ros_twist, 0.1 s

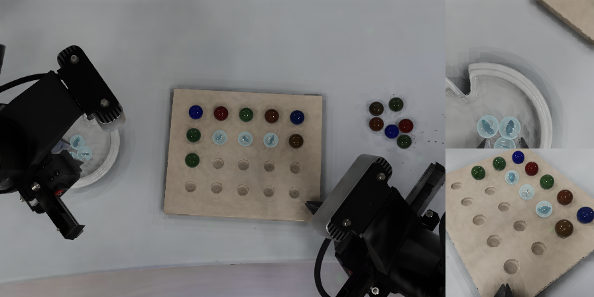R 313 -79 16, 55 68 -49, 78 -63 0, 0. L 369 153 23, 26 -35 -90, -81 -59 0, 20. Camera 162 6 691, 30 0 -95, -3 -100 -1

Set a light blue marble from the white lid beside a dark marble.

right_twist: {linear: {x: 0.000, y: 0.000, z: 0.000}, angular: {x: 0.00, y: 0.00, z: 0.00}}
right_gripper: {position: 0.000}
left_twist: {linear: {x: 0.004, y: 0.007, z: -0.004}, angular: {x: 0.00, y: 0.00, z: 0.00}}
left_gripper: {position: 0.021}
